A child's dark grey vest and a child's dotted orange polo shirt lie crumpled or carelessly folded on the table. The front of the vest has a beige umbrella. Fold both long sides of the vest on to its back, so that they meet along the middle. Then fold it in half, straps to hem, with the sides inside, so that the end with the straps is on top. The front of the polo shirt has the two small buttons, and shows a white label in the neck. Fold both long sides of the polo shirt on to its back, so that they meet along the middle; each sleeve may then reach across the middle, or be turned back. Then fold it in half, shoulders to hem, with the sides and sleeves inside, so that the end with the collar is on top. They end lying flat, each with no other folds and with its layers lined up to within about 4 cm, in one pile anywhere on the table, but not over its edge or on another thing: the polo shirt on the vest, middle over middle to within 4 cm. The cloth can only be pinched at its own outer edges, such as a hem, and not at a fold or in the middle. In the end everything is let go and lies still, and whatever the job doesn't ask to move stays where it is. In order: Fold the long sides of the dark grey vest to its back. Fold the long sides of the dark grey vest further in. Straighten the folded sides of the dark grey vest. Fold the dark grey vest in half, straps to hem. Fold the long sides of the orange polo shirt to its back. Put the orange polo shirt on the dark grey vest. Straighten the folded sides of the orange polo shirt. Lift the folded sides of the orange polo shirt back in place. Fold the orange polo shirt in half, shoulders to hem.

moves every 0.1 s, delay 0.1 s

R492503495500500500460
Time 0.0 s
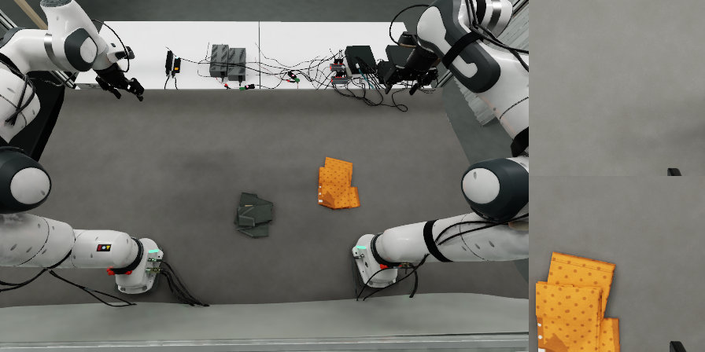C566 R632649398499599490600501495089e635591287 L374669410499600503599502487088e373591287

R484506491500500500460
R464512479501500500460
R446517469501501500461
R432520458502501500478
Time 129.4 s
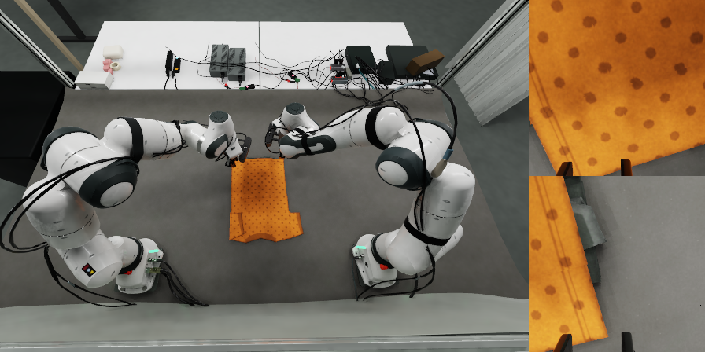C566 R534747387496600498527503596034e603613316 L473746372505600496470497405033e407608304

R514492444501547499500 L499496428506540502500
R514493448501547499500 L499496432506540501500
R514493451501547500500 L499495434505540501500
R513492451501546500500 L500494433505540501500
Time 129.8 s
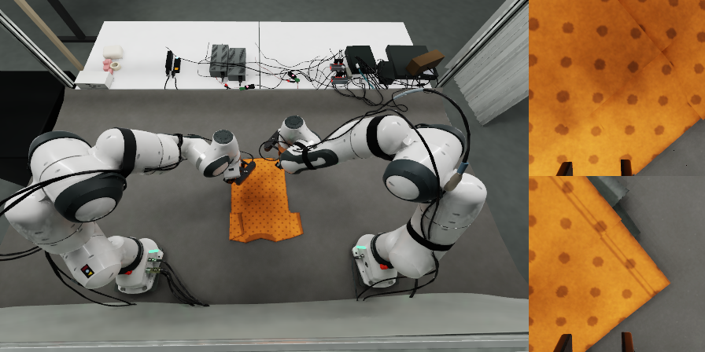C566 R534747372499600499566502575034e601607307 L476746351503600495436498423033e406603296

R513491451501546500500 L500493433506540501500
R513491449501545500500 L501493432506538501500
R512491447501544501500 L501494430506537500500
R512491450501538501500 L501494434505532500500
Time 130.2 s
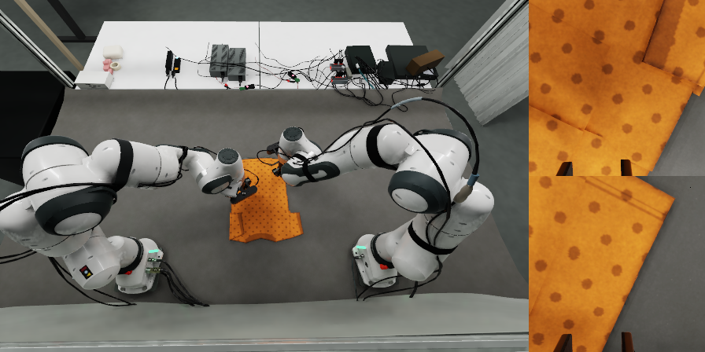C566 R535748357501600499594499535034e600604300 L480747329500600495410498456033e405600290

R513491453501532502500 L500494440505527500500
R513490463501524502500 L497494455505520500500
R512490472501518502500 L495494468505515499500
R512489482501512502500 L492493483505509499500
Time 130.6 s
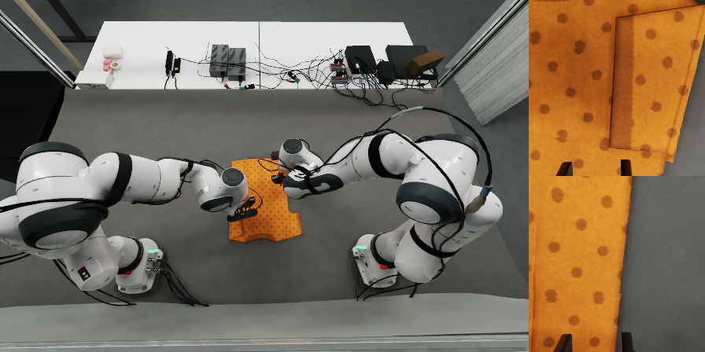C566 R535749347502600499599499513034e601602295 L483747314499600495403498475033e405598285

R510489489501508502500 L490494493505506499500
R510490493502506502500 L490493498505504499500
R509490493502505502500 L490493499505504499500
R509491493501505502500 L491493499505504499500
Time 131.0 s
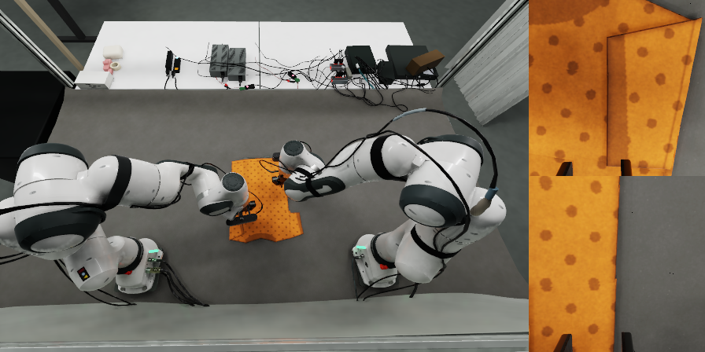C566 R536748346502600499600498509034e602601294 L483747311499600496402498478033e405598284

R508491492501505502500 L491494499505504499500
R508491492501504502500 L491494499504502499500
R507493493501502502500 L492495498
R505496495 L495497498
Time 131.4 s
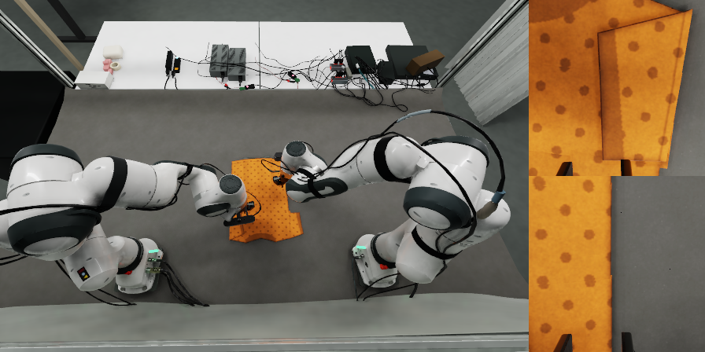C566 R537747345500600500600500505034e603599292 L481746311500600499402500482033e403597283

R503499497 L499499499
L502501499
R499503502 L503502500
R497503503 L503503501
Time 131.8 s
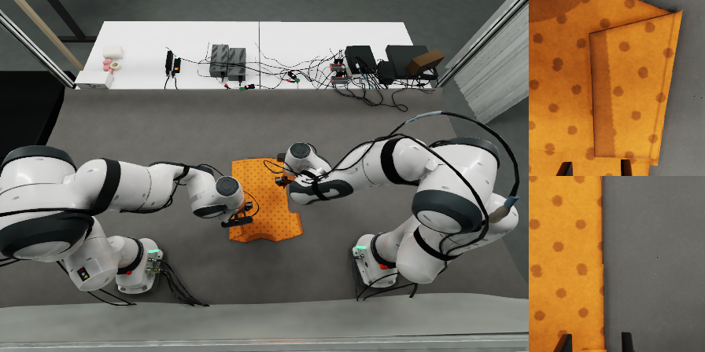C566 R539745343499600500600501505034e605598290 L480745310500600500402500482033e401596281

R497503503 L503503501
R497503503 L503503501
R497503502 L503503501
R497503502 L503503501
R497503502 L503503501
R497503502 L503503501
R497503502 L503509499
R498503502 L504516496
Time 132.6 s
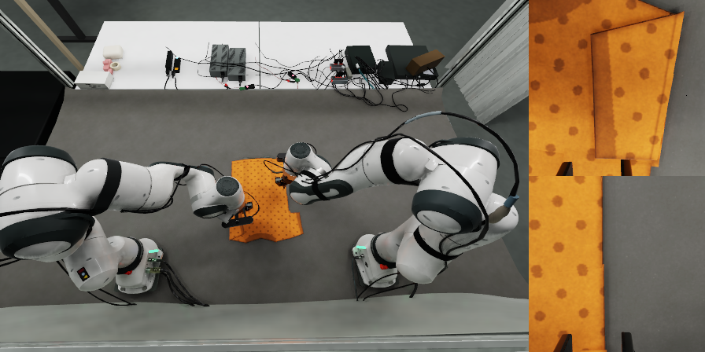C566 R538745343499600500600501504034e605598291 L480745310500600500402500481033e402596282

R498503502 L504526494
R499502501 L504533493499499500500
L503534495
L502532498
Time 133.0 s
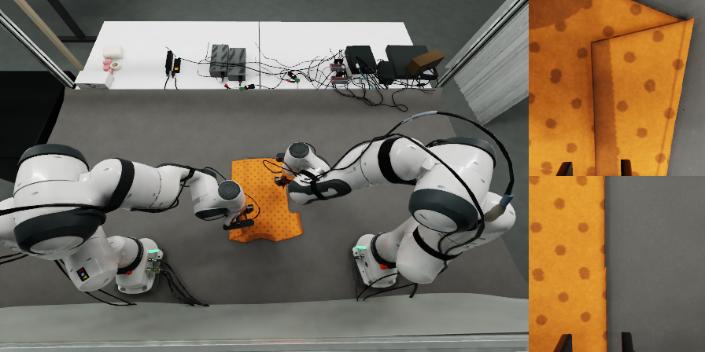C566 R538746344499600500600501505034e604598291 L481751308500600500402500481033e406598284

L501523501
L501515502501499501500
L501507502
L501502502
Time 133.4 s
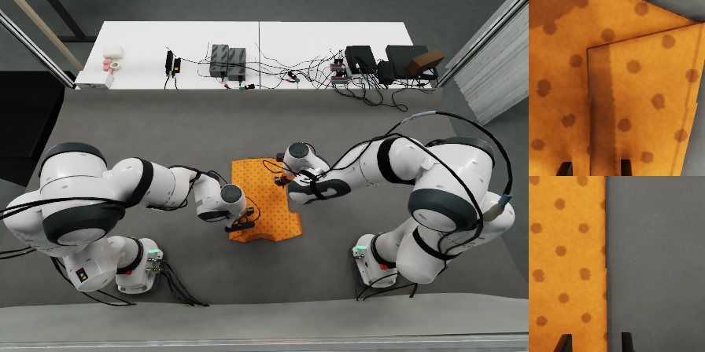C566 R538746344499600500600501505034e604599291 L481759308500600499402500480033e411602287

L500502502500500500466
L500502502500500500466
L500502502500500500467
L500502500500500499484
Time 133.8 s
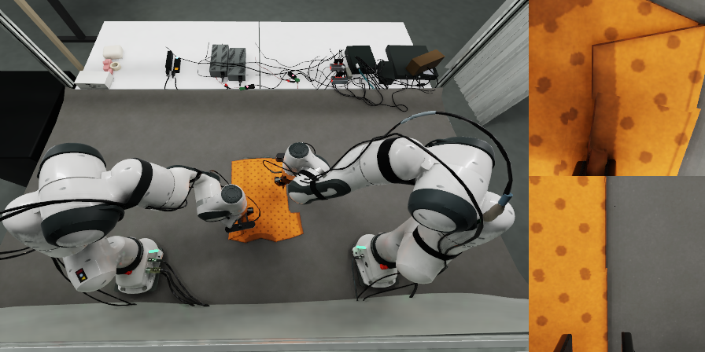C566 R538746344499600500600501505034e604599291 L481758308499600500402499480014e411602287

L499502500500500500486
L498501500500500500486
L498501500500500500486
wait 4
L496497500
L493493500
L487481499
L480470499
L477454499
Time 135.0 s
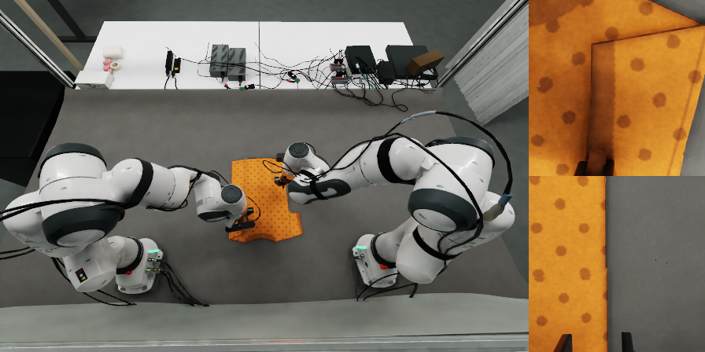C566 R538746344499600500600501505034e604599291 L481758308500600500402500480013e410601286

L475441498
L483432496
L491428495
L505434494
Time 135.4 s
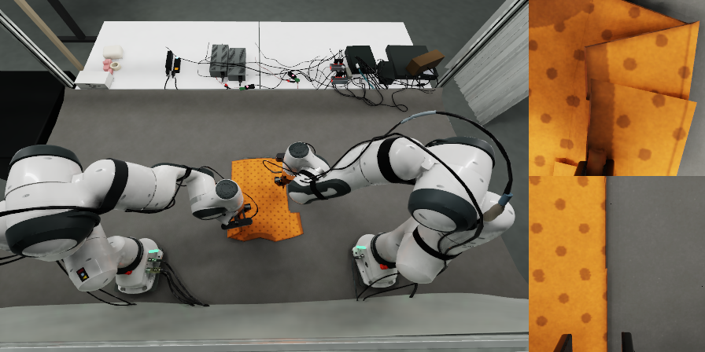C566 R538746344499600500600501505034e604599291 L478746310500600501402500479013e402596281

L517442493
L532457494
L543469494496501500490
L550487493496500500490
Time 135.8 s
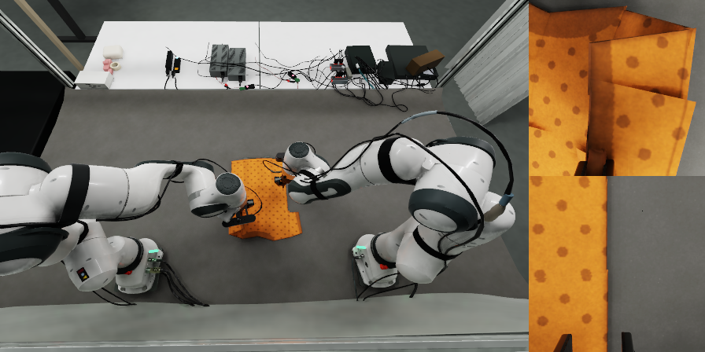C566 R538746344499600500600501505034e604599291 L485729311501600504402501480013e396593276

L555502493495499501490
L555519493495499501490
L554530495496500502490
L549538498497500502490
